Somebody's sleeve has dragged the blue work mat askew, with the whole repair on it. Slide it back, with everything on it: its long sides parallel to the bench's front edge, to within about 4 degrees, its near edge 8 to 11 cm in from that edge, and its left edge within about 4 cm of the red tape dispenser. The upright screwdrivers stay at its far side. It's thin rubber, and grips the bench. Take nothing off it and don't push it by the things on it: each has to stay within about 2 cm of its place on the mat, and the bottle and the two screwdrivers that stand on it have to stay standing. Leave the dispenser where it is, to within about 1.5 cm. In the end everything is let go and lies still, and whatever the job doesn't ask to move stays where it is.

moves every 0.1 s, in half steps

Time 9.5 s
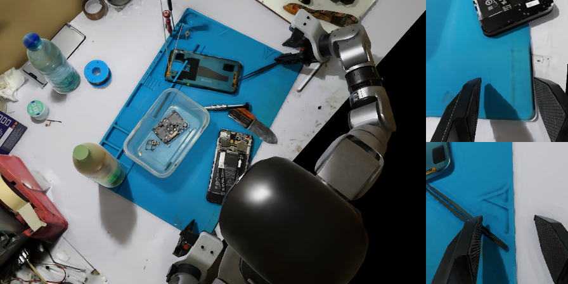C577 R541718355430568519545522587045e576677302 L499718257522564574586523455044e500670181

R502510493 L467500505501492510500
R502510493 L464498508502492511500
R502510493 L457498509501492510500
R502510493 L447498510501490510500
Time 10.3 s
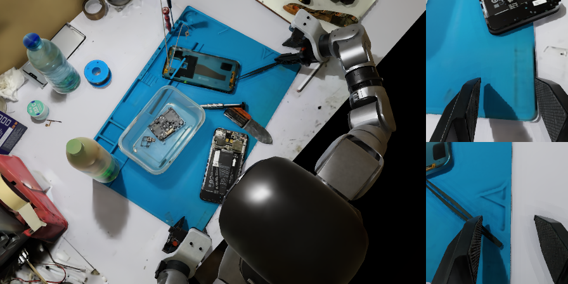C577 R541718355430568519545522587045e576677302 L494718258522564574586523455045e498672183

R502510493 L437498511502490509500
R503510492 L436496512501490510500
R502510493 L436496512502490511500
R502510493 L436496512502488511500
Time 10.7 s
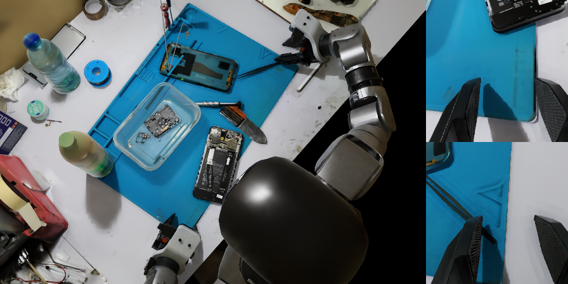C577 R541718355430568519545522587045e576677302 L489718260522564574586523454045e495673184

R502510493 L438496512502490509500
R502510493 L437494514504490510500
R502510493 L437494514502490511500
R502510493 L446494511504490510500
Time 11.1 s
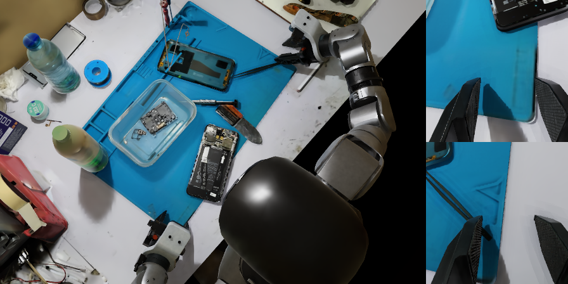C577 R541718355430568519545522587045e576677302 L484718261522564574586523454045e492674186

R502510493 L464496505501490507500
R502510493 L476498500500492506500
R503510492 L482498498500492506500
R502510493 L486502496498492504500
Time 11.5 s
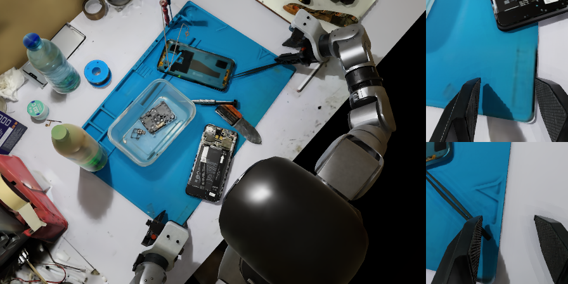C577 R541718355430568519545522587045e576677302 L484718261522563574587523455045e492674186

R502510493 L492502494498494504500
R502510493 L496504493497496503500
R503510492 L499504493497498503500
R502510493 L499504493
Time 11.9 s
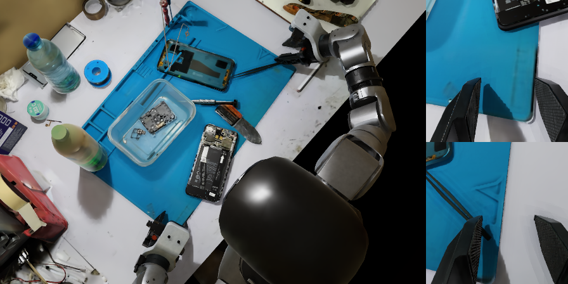C577 R541718355430568519545522587045e576677302 L484718261520563575587523457045e493674186

R502510493 L499504493
R503510492 L497504494
R502510493 L497504494
R502510493 L497504494
R502510493 L497504494
R502510493 L497504494
R503510492 L497504494
R503510492 L497504494
R502510493 L497504494
R502510493 L497504494
R503510492 L497504494
R502510493 L497504494
R502510493 L497504494
R486510470493502498500 L505488490
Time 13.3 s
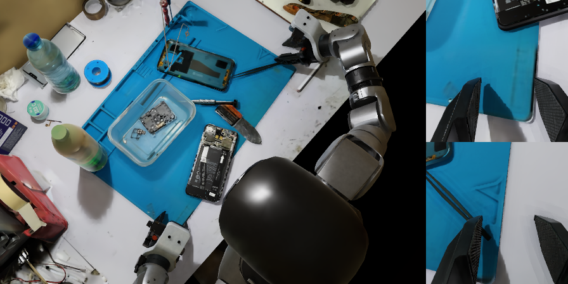C577 R541719354430568520545521586045e576677301 L484718261519564574587523457044e493673185

R467508446490502498500 L511472488
R466506444489498502500 L504448475499502501513
R474508456486496505500 L494424473504502502513
R486508472488496505500 L490420480510502502508
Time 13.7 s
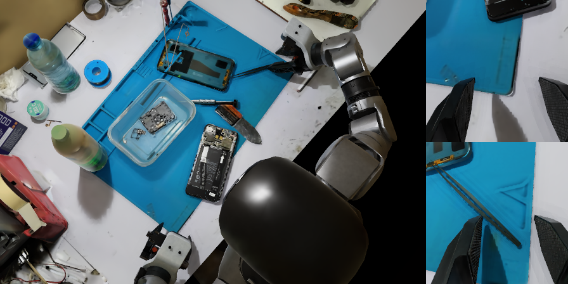C577 R537718349430569519546523586045e577679298 L485713254519569570588519457056e494667181

R483508472487494506500 L481422476511504503526
R479508468487494509500 L472426469511504503525
R476510462485492511500 L465426459510504505514
R475508458485492511500 L457434455511502506500
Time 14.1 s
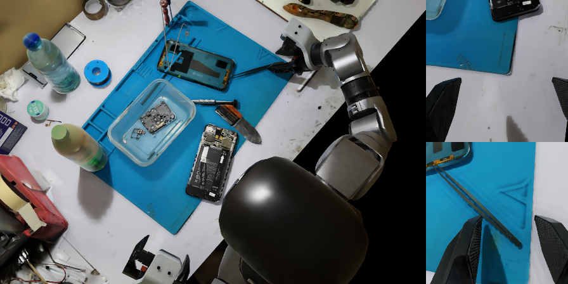C577 R537718349430569519546522586045e577679298 L482704247520568571588518457081e497659177

R473506452485492511500 L453442451511502506500
R470506446485490511500 L453448448511502506500
R468504440482490510500 L466462469508502506500
R469504439482490510500 L481474488508502506500
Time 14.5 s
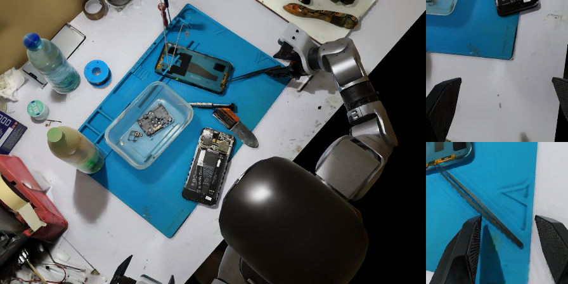C577 R535718346430569519546522586046e578680295 L475698237520567572588520457081e501656175

R469504439482492510500 L491482502507502505500
R469502439485492511500 L496484504506502503500
R468502437485492511500 L497486506506502503500
R468502437485490511500 L497488506506502503500
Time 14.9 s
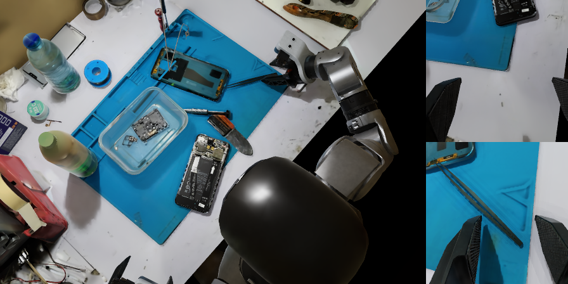C577 R533718341430569519546522586046e578682291 L475697237520566573588521457081e501656175

R468500440485490511500 L497490506
R468500440485490511500 L497494503
R466500439485490511500 L499496501
R465498437485488511500
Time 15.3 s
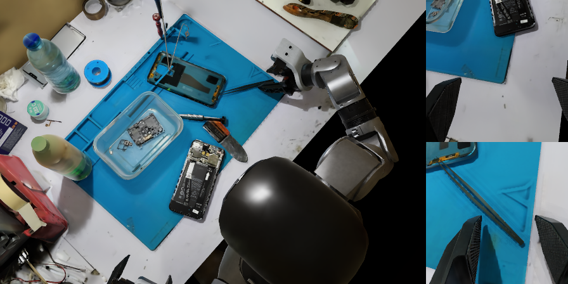C577 R531718337430569519546523586046e579683288 L475696237520565573587523457081e501656175

R466498439485490511500
R465498437485488511500
R465498437485488511500
R465498437485488511500
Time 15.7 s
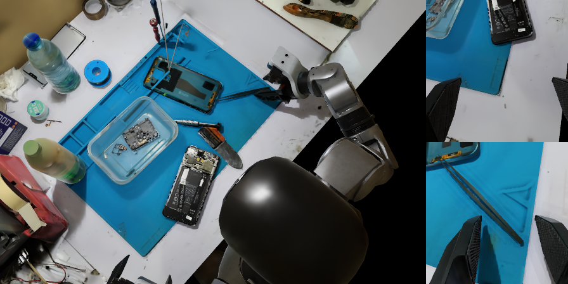C577 R529718333430569518545523586046e579684285 L474696237520565573587523457081e501656175

R464496439487490509500
R465496437485488511500
R468496443487488509500
R469496447488488511500
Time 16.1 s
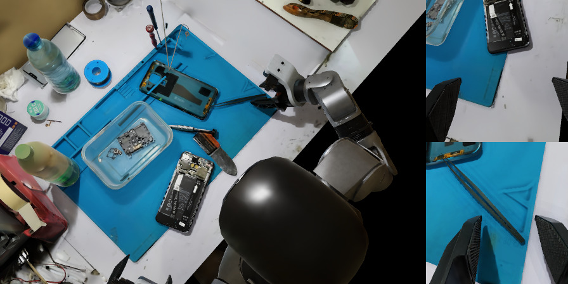C577 R527718328429569518545524586046e578685282 L475696238520565573587523456081e501656175

R479498462490492507500
R487500474491492505500
R494500481493494504500
R495500486494494503500
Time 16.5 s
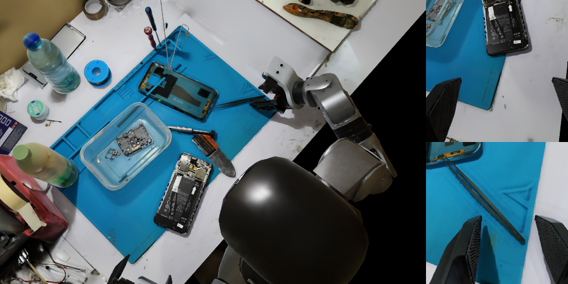C577 R527718327430569518546524586046e578685281 L475696238520565573587523456081e501656175

R498502489494496503500
R500502492496496501500
R503502494496498498500
R506502497
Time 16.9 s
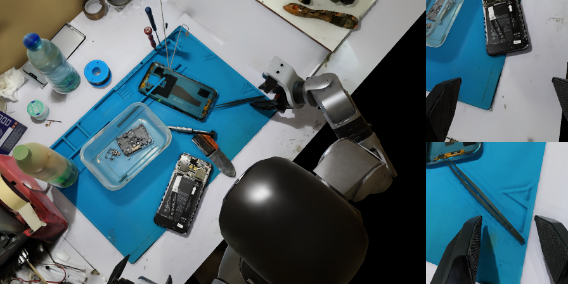C577 R527718328429569518545524586046e578685282 L475696238520565573587523456081e501656175

R506504497
R504504496
R504504496
R504504496
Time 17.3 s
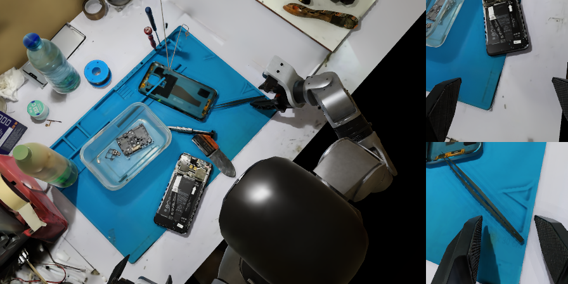C577 R527718328429569517544525586045e578685282 L475696238520565573587523456081e501656175

R503504494
R503504494
R503504494
R503504494
R503504494
R503504494
R503504494
R503504494
R503504494
R503504494
R510488505
R516472512
R533438516499502499521
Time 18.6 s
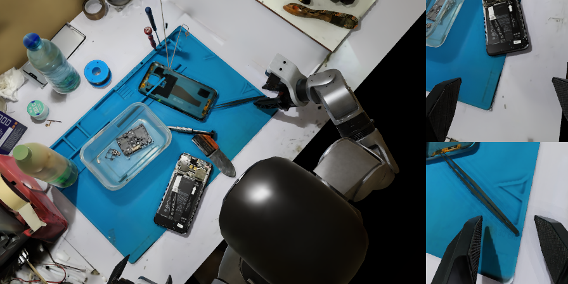C577 R529717328431571515546527585049e580684284 L475696238520565573587523456081e501656175

R537404518504500502521
R545380511506498503528
R549372507504498504518
R532410503504498504510
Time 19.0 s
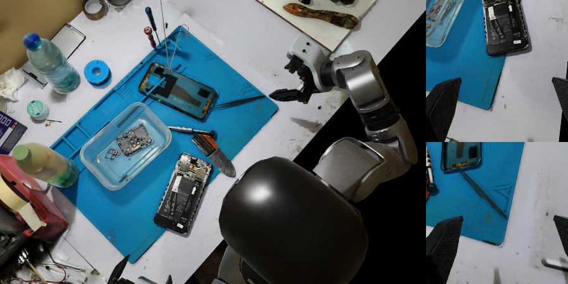C577 R538700330432571516546526585081e585677288 L475696238520565573587523456081e501656175

R511452503504498504500
R499482501
R500488503
R498488504504498502500
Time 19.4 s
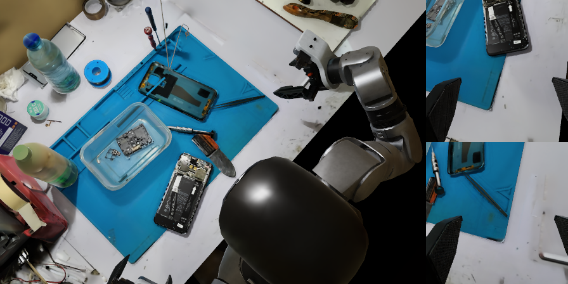C577 R539697330431570516546527584082e586676289 L475696238520565573587523456081e501656175

R498488504
R497492503
R499494501
hold
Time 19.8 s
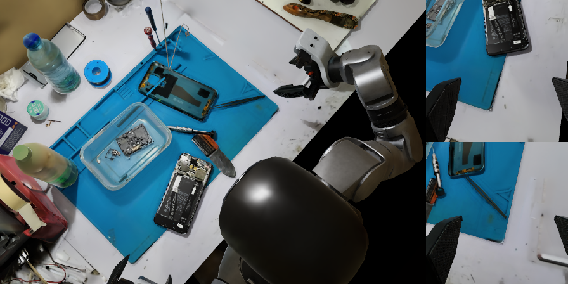C577 R539696330430570516546526585082e587676290 L475696238520565573587523456081e501656175

hold
hold
hold
hold
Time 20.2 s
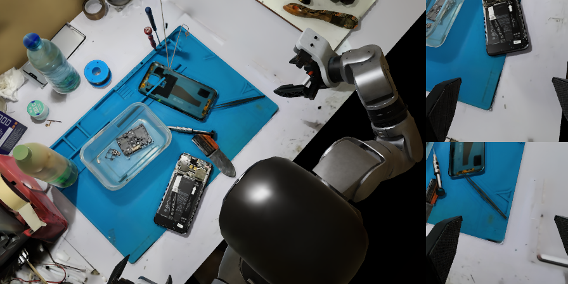C577 R538696330430570516546526585082e587675290 L475696238520565573587523456081e501656175

hold
hold
hold
hold
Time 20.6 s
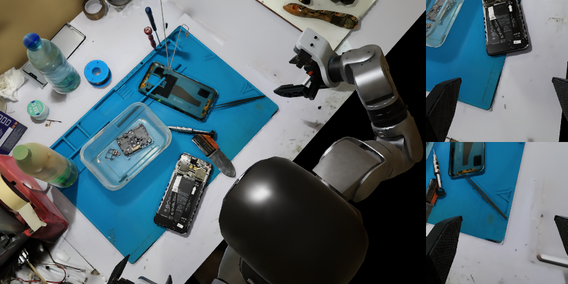C577 R538696330430570516546526585082e587675290 L475696238520565573587523456081e501656175

hold
hold
hold
hold
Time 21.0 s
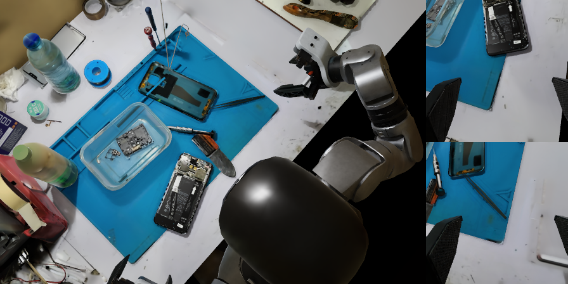C577 R538696330430570516546526585082e587675290 L475696238520565573587523456081e501656175

done
